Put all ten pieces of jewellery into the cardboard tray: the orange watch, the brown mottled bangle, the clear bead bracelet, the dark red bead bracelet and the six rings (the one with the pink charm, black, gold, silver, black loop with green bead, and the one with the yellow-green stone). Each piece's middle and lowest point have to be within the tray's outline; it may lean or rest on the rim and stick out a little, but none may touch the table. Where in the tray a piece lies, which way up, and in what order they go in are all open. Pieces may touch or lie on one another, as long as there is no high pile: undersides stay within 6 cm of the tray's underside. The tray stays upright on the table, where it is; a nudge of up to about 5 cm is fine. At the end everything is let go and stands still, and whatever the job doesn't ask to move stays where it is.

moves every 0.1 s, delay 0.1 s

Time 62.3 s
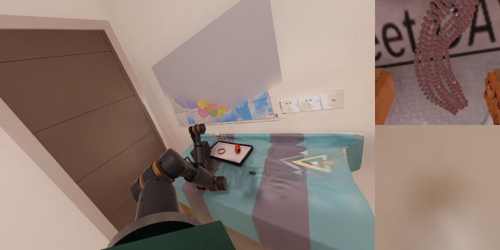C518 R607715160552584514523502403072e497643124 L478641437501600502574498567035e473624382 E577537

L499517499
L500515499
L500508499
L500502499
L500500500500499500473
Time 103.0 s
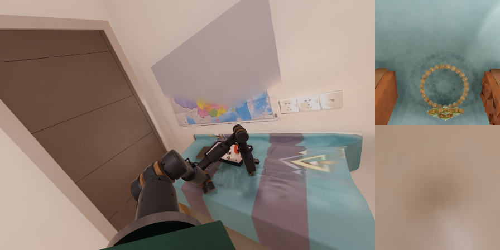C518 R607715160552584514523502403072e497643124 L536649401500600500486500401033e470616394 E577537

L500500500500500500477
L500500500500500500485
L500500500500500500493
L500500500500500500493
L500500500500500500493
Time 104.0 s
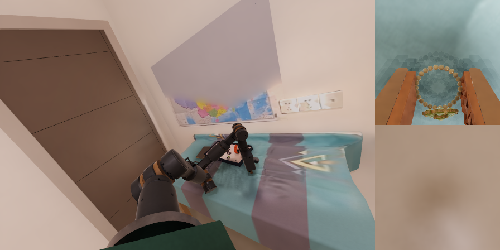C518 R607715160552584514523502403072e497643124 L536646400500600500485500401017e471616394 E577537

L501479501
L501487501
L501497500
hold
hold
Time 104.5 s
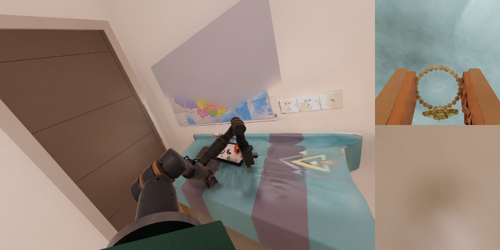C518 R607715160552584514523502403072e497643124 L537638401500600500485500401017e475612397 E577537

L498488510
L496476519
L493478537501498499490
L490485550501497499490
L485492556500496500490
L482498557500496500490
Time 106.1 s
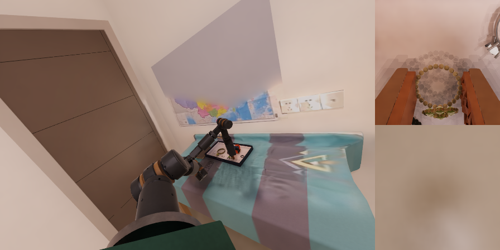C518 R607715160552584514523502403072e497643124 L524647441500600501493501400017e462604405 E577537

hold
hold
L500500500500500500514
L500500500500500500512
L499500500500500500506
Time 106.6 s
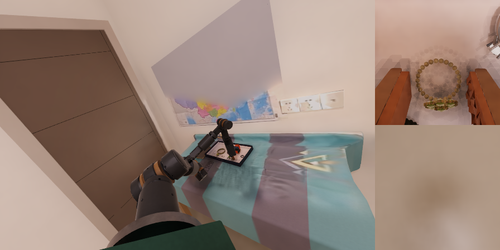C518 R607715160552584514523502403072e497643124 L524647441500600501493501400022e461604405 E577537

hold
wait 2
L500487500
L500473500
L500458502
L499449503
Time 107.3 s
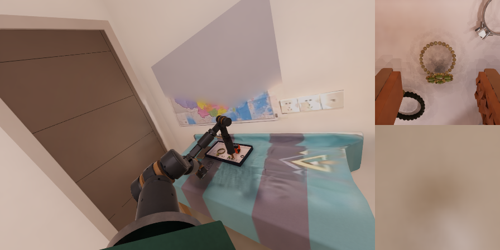C518 R607715160552584514523502403072e497643124 L524640440500600501493501400029e462602406 E577537

L494451509499500489500
L489457513498500478500
L484467513498499479500
L485474512498499482500
L491486507499499490500
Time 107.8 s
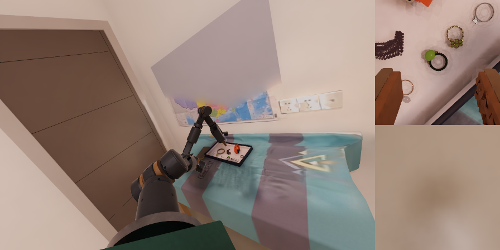C518 R607715160552584514523502403072e497643124 L519617446527596498493500400029e458599408 E577537

L497497502
hold
hold
hold
hold
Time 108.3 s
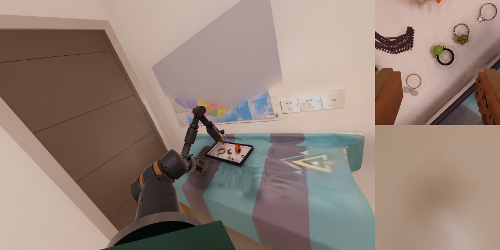C518 R607715160552584514523502403072e497643124 L518615447532595498494500400029e457600407 E577537

hold
hold
hold
hold
hold
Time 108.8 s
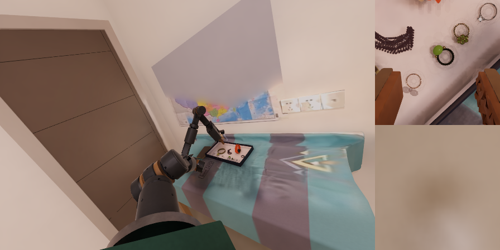C518 R607715160552584514523502403072e497643124 L518615447532595498494500400029e456600407 E577537

hold
hold
hold
hold
hold
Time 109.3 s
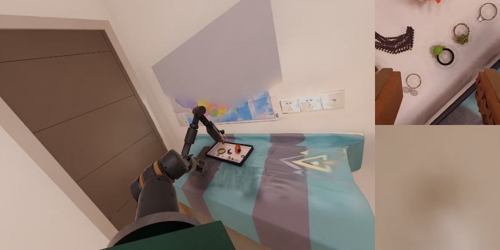C518 R607715160552584514523502403072e497643124 L518615447532595498494500400029e456600407 E577537

done
